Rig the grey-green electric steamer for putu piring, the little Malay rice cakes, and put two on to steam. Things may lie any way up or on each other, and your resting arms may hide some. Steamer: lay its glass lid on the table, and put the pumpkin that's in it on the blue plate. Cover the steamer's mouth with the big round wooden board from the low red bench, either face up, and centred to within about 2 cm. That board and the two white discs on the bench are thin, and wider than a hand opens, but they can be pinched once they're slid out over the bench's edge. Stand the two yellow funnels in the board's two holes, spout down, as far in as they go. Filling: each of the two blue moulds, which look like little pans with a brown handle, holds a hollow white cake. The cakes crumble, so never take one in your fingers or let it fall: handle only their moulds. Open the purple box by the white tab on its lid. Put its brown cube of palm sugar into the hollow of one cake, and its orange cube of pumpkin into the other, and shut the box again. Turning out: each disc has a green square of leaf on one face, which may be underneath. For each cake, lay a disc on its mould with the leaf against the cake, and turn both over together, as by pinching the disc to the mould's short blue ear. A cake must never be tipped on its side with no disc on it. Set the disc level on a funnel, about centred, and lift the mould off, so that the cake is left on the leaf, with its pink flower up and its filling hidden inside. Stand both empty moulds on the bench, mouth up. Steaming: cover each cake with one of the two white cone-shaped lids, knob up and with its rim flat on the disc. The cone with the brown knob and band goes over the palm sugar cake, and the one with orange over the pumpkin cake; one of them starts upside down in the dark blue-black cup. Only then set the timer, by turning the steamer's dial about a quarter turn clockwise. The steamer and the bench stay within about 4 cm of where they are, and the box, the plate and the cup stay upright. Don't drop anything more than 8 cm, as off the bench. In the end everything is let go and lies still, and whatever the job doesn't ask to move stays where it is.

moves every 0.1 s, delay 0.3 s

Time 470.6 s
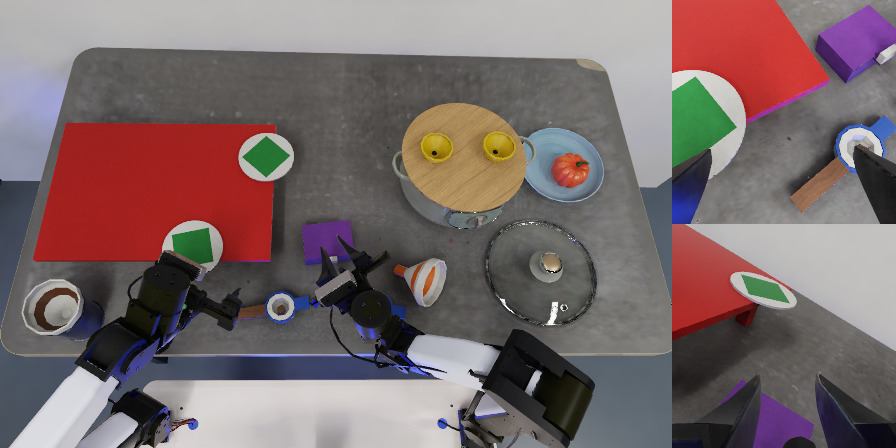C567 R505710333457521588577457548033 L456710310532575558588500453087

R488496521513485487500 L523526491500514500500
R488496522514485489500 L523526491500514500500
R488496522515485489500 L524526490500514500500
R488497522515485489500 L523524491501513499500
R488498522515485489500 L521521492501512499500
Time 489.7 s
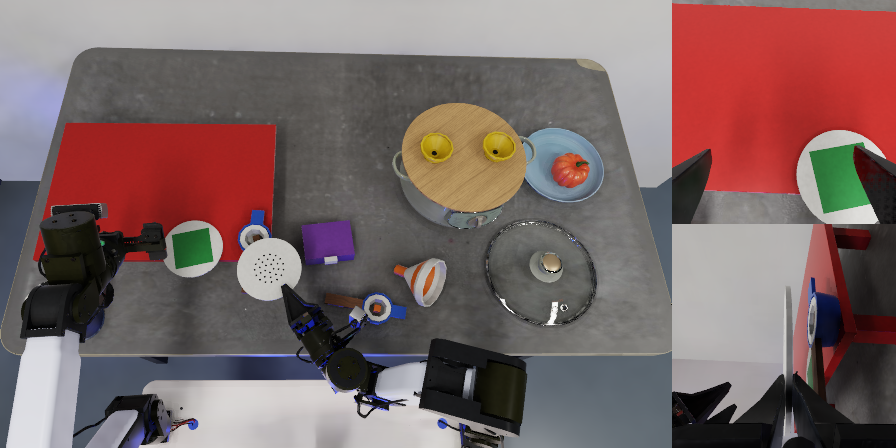C567 R484708308444501583503600501004 L419688328495571571600499507087

R500497500
R500497500
R500498500
hold
hold
hold
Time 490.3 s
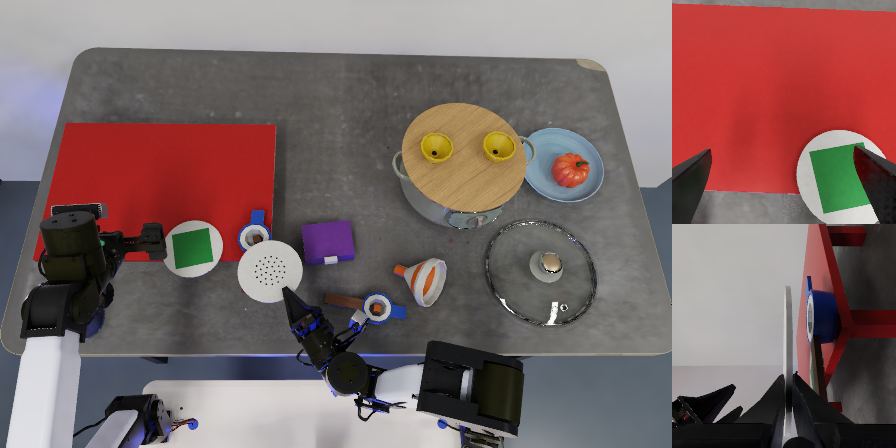C567 R484708307444500583499600499004 L419688328495571571600499507087

hold
hold
R496501508
R492503516500501500498
R487506525
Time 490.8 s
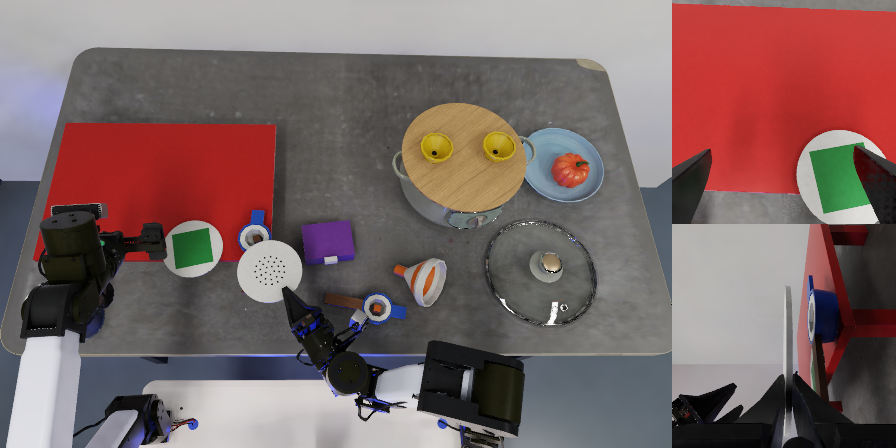C567 R484708307444500583500600500004 L419688328495571571600499507087

R484508529500501500498
R483509530499502500498
R483509530
R488514521
R493519512
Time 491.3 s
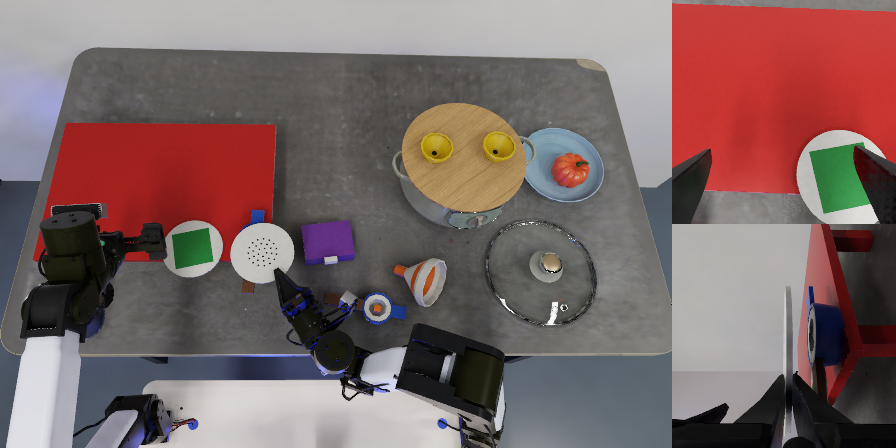C567 R478710319446499584499600501004 L419688328495571571600499507087

R496513504500500500527
R498502501500500501527
R499501500500500500518
hold
hold
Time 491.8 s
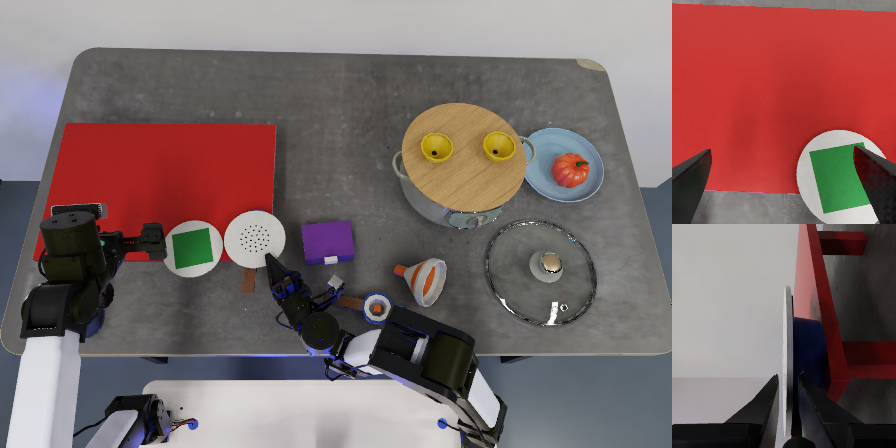C567 R475715325447500585500600500027 L419688328495571571600499507087

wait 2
R501503499
R502505497
R499503496500506500500
R496501496500511501500
R494500496499517500500
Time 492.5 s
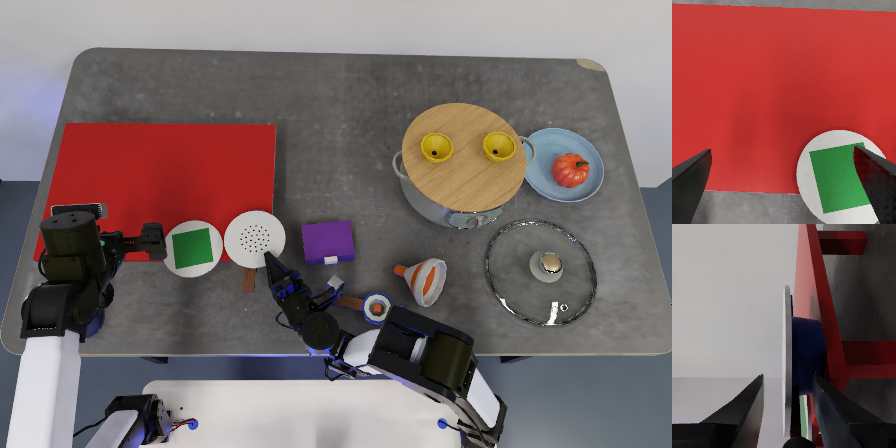C567 R475716325446500584500600500029 L419688328495571571600499507087

R495502497499521499500
R496503498499523498500
R497504499499522498500
R500504500499515498500
R501504501499514498500
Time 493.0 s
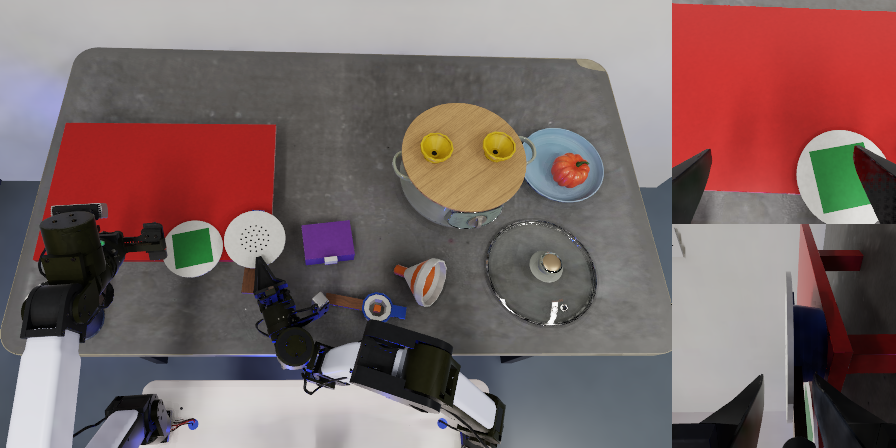C567 R470715322469499595498600501029 L419688328495571571600499507087

R499503502499516498500
R498503501499515498500
R498503500499515498500
R498503501499516498500
R500503501499511498500
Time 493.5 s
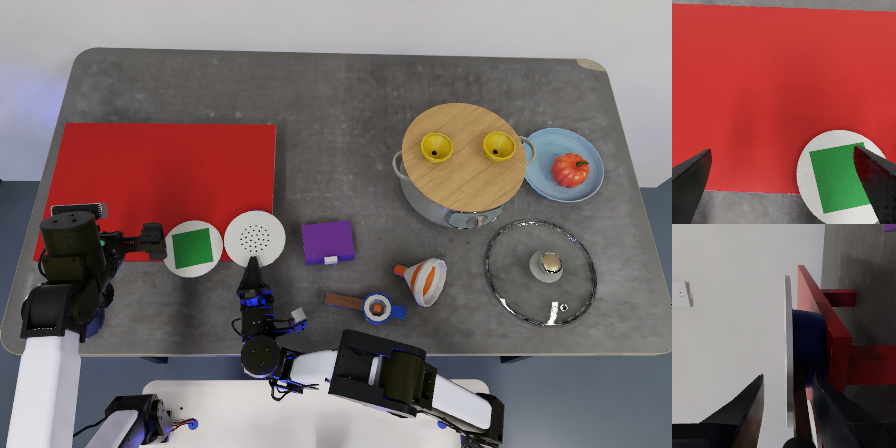C567 R468715323493499600498600501029 L419688328495571571600499507087

R502503500499505498471
R502502500499502498471
R501502500499501498485
R500501500500500499490
R500500500500500500491
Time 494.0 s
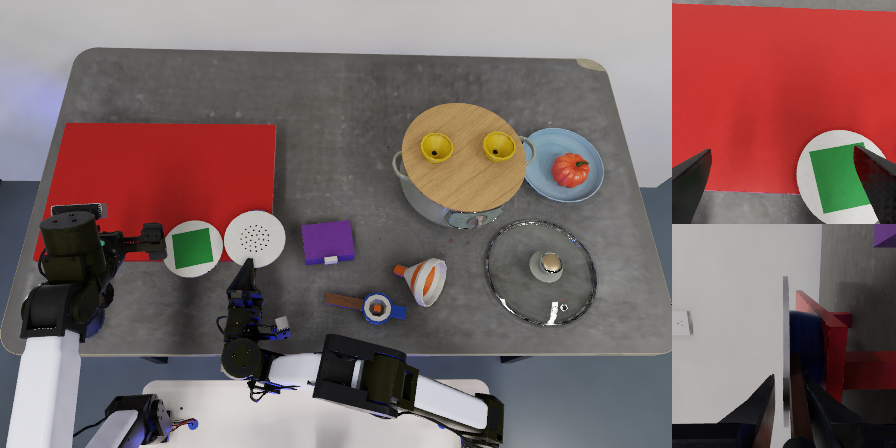C567 R467716323507500600499600500011 L419688328495571571600499507087

R500500500500500500490
hold
hold
hold
hold
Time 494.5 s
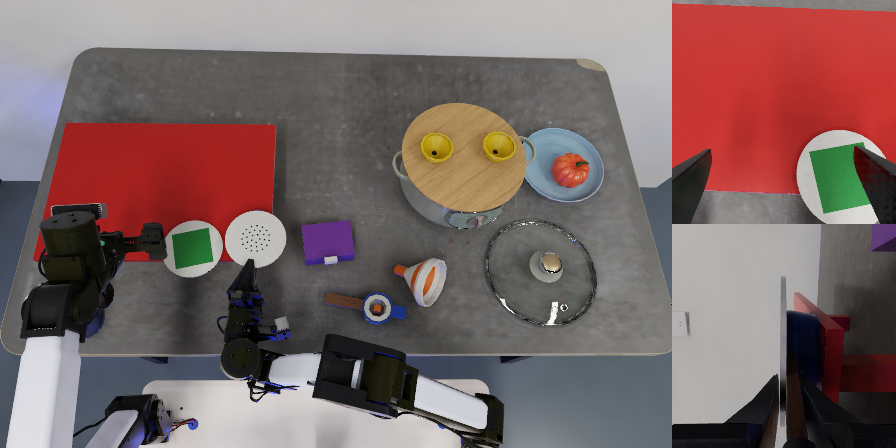C567 R467716323507500600500600500011 L419688328495571571600499507087

R500486499
R501473497
R511469501500498493490
R521474505499496486490
R526484509499494480490
R527488511500493479490
R527491511500493479490
R527490511501493479490
